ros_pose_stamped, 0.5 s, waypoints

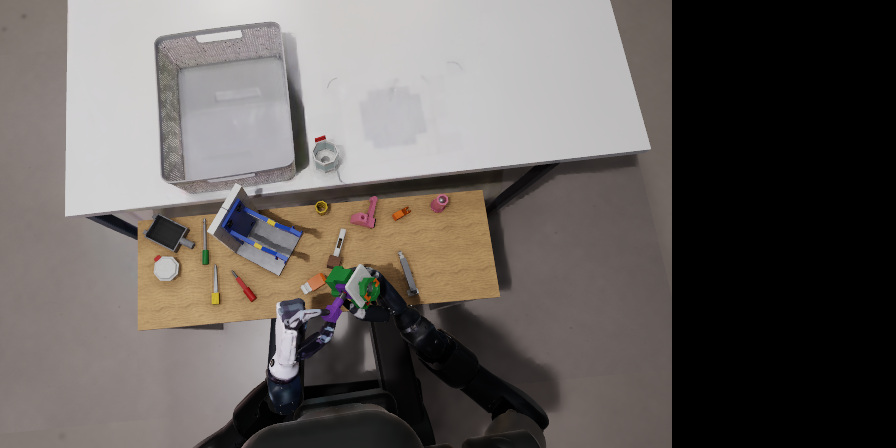R 281 -41 166, -4 75 66, 96 -15 23, 17, tips -54 92 159, -59 132 171, -48 91 112, -66 101 104, -85 106 97. L 241 -15 232, 30 -91 28, 57 41 71, 13, tips -5 99 162, -6 142 168, 13 109 112, 26 107 111, 47 108 113. Camera 208 -24 1061, 22 -3 -97, -16 -99 -1
right_pose: {position: {x: 0.2806, y: -0.0409, z: 0.1660}, orientation: {x: -0.236, y: -0.340, z: -0.721, w: 0.555}}
right_gripper: {position: 0.0167}
right_thumb: {thumb_x: -0.0540, thumb_y: 0.0923, thumb_z: 0.1587}
right_index: {index_x: -0.0586, index_y: 0.1316, index_z: 0.1706}
right_middle: {middle_x: -0.0480, middle_y: 0.0907, middle_z: 0.1120}
right_ring: {ring_x: -0.0658, ring_y: 0.1006, ring_z: 0.1039}
right_little: {little_x: -0.0845, little_y: 0.1057, little_z: 0.0966}
left_pose: {position: {x: 0.2408, y: -0.0146, z: 0.2323}, orientation: {x: 0.518, y: 0.301, z: -0.162, w: 0.784}}
left_gripper: {position: 0.0132}
left_thumb: {thumb_x: -0.0046, thumb_y: 0.0990, thumb_z: 0.1615}
left_index: {index_x: -0.0057, index_y: 0.1416, index_z: 0.1680}
left_middle: {middle_x: 0.0127, middle_y: 0.1091, middle_z: 0.1124}
left_ring: {ring_x: 0.0264, ring_y: 0.1065, ring_z: 0.1111}
left_little: {little_x: 0.0468, little_y: 0.1084, little_z: 0.1133}

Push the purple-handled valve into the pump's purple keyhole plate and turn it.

right_pose: {position: {x: 0.2811, y: -0.0417, z: 0.1669}, orientation: {x: -0.234, y: -0.341, z: -0.721, w: 0.556}}
right_gripper: {position: 0.0000}
right_index: {index_x: -0.0585, index_y: 0.1308, index_z: 0.1703}
right_middle: {middle_x: -0.0480, middle_y: 0.0907, middle_z: 0.1119}
left_pose: {position: {x: 0.2475, y: -0.0207, z: 0.2302}, orientation: {x: 0.520, y: 0.302, z: -0.163, w: 0.783}}
left_gripper: {position: 0.0000}
left_index: {index_x: -0.0057, index_y: 0.1414, index_z: 0.1679}
